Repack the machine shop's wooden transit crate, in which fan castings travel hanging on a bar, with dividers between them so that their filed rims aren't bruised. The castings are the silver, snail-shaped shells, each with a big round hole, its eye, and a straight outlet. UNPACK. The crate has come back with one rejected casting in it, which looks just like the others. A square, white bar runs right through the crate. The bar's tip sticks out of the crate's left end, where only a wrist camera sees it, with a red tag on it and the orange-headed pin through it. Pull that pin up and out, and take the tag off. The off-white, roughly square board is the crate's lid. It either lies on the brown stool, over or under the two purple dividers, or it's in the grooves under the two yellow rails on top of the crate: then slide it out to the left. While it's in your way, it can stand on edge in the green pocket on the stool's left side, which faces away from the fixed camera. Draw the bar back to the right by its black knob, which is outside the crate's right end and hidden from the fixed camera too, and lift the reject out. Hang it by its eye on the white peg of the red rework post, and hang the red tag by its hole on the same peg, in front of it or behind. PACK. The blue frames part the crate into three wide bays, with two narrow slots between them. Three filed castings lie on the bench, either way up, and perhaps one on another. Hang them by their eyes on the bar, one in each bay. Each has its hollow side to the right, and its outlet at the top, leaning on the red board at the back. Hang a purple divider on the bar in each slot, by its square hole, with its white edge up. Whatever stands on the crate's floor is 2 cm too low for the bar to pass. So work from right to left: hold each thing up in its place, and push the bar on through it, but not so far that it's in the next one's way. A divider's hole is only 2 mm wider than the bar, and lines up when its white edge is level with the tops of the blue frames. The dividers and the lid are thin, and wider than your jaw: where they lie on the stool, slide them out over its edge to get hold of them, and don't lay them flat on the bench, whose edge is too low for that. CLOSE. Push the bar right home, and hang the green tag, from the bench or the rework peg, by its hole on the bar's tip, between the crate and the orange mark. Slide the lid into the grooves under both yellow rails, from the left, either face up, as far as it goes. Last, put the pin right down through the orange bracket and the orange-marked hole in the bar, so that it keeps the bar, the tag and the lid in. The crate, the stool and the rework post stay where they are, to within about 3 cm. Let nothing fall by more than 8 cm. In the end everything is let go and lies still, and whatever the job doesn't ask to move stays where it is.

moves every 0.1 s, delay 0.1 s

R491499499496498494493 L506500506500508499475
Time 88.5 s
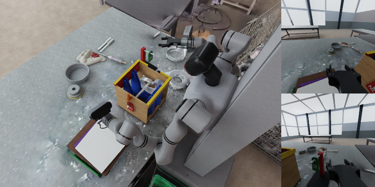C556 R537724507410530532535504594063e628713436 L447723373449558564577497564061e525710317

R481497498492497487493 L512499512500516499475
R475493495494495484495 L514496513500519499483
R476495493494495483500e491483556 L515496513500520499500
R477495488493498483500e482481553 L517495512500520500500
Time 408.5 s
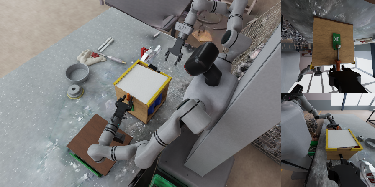C556 R548709446462577449419500559059e631652488 L487715387537506593407502537039e507697311

L492489485
L494490489
L495490491
L495491492
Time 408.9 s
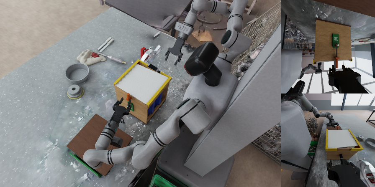C556 R548709446462577449419500559059e631652488 L485712381537506593407502537039e504693309

L496493493
L496493494
L496493495
L496493495
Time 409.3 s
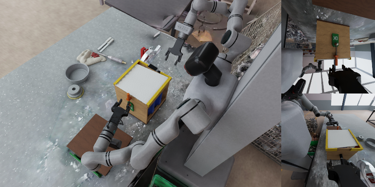C556 R548709446462577449419500559059e631652488 L484711379537506593407502537039e503691308

L497493495
L498495497
L498496499
L499497500e498496497
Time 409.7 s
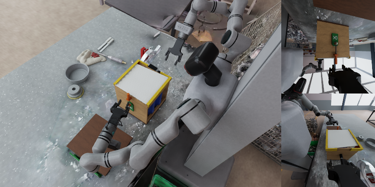C556 R548709446462577449419500559059e631652488 L483710378537506593407502536039e502690308

L499497501
L498497500
L498498500
L499498500
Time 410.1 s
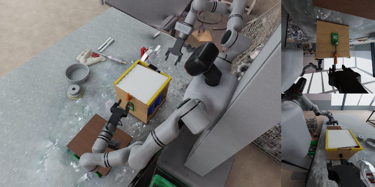C556 R548709446462577449419500559059e631652488 L483710378537506593407502537039e502689307

L499498500
L499498500
L499498500
L500497501
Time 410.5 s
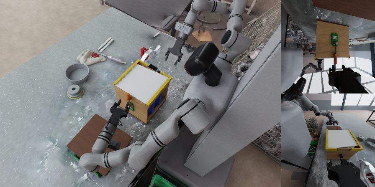C556 R548709446462577449419500559059e631652488 L483710378537506593407502537039e502689307

L500497501
L499498500
L499498500
L499498500
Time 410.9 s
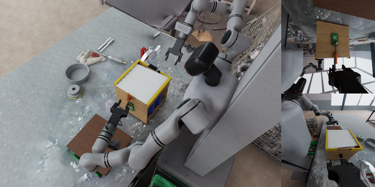C556 R548709446462577449419500559059e631652488 L483710378537506593407502537039e502689307

L499498501
L499498501
L499497501
L499498500
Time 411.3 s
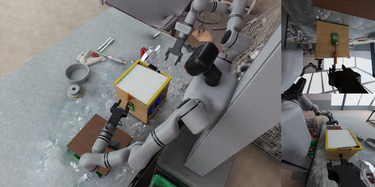C556 R548709446462577449419500559059e631652488 L483710378537506593407502536039e502689307

L500498500
L500498500
L499498500
L499498500
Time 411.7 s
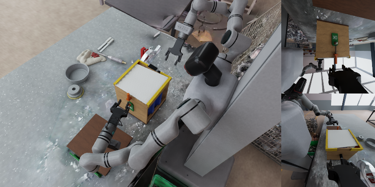C556 R548709446462577449419500559059e631652488 L483710378536506593407502536039e502689307

L500498501
L500498501
L499498500
